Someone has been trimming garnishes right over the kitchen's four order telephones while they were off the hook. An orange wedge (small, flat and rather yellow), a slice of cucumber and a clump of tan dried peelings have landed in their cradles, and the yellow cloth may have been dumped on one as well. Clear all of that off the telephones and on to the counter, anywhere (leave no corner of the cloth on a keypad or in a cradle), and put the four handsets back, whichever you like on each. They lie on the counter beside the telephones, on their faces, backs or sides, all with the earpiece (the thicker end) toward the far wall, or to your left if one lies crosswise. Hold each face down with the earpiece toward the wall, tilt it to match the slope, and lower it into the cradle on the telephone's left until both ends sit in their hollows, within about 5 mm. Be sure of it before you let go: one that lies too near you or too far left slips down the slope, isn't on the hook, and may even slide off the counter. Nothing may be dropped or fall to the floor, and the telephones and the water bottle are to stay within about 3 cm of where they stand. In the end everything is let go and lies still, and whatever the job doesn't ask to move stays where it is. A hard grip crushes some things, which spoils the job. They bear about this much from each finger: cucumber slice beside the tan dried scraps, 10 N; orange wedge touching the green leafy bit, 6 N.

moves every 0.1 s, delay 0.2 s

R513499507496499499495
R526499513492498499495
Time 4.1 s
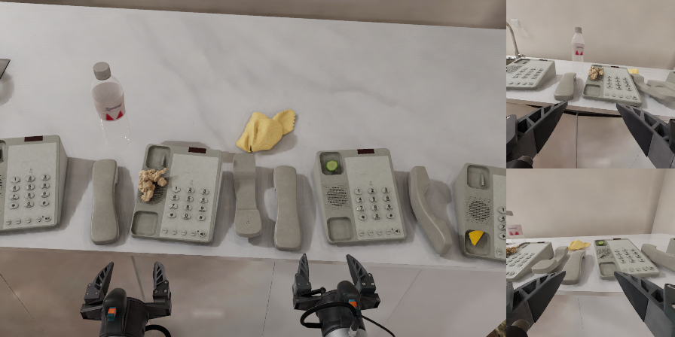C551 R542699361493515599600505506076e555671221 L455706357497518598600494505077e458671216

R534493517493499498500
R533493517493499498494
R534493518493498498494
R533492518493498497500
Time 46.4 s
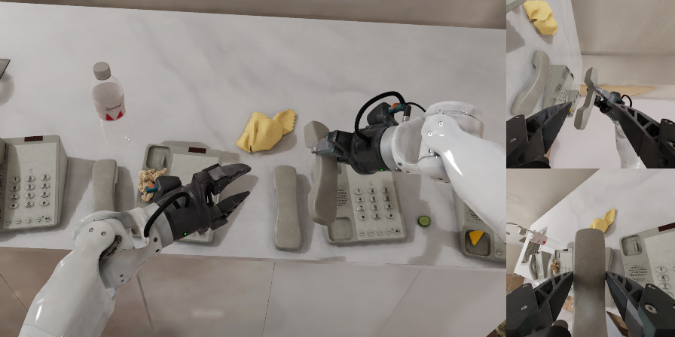C551 R540672397448570548583555509045e604618293 L507669378582506557506400502064e429666266

R509525503505501483490 L480507508501500518500
R509526502504500483490 L480508508500500519500
R509527502504500483490 L480507508500499519500
R508527502505501483490 L480506508501499518500
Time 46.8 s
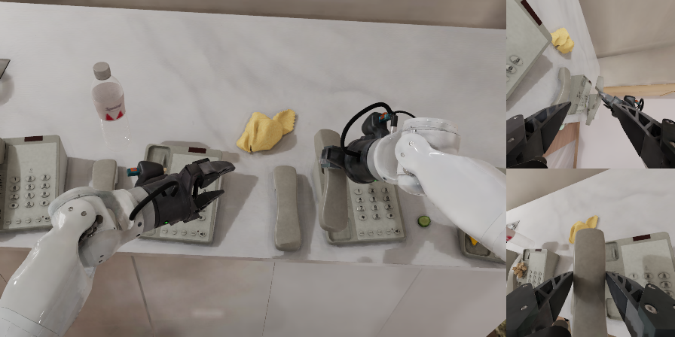C551 R546681400469576556594531510045e603619294 L497673381577529557533406504065e423661270

R508528502505501483490 L480507508501500518505
R508529502504500483490 L479507509501500519505
R504519500502499491490 L479507509501500519500
R499509498 L480507508500500518500
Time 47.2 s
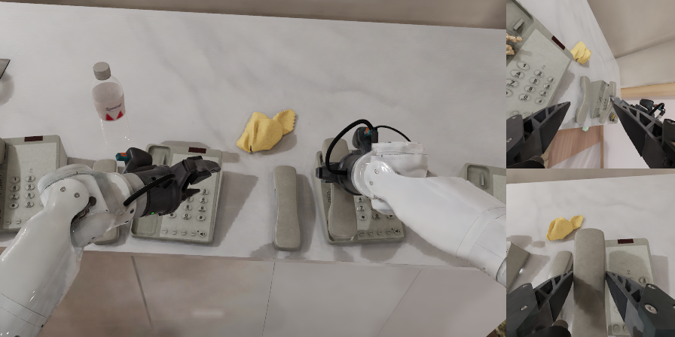C551 R551690403490576564599505509045e600622296 L488678384565550557558419505069e419657274

R500503499 L480507509500500518500
R501502498 L479508509500500519500
R501502498 L479508509500499519500e496485514
R500503499 L479508509500499519500e496484514
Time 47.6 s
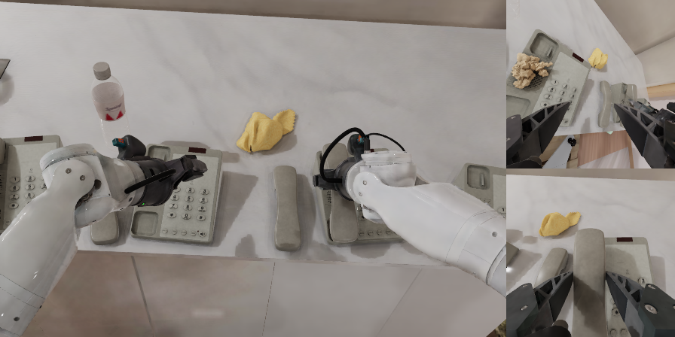C551 R552693403493576565600501509045e598623297 L479682387549567556578438506070e418652279

L478509509500500519500
L478509508500500519500
L481508508500500517505
L486506507500500514505
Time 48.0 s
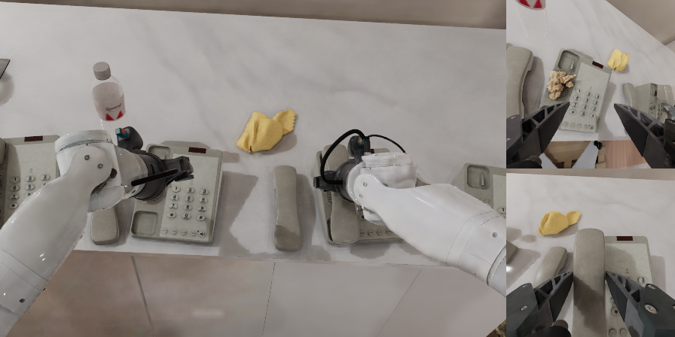C551 R552694402493576565600500510045e598623297 L469686390527578556592462508070e417647284

L488505505500499511500
L494502503500500506500e496489506
L494502502500500505500e495488506
L490502504500500507500
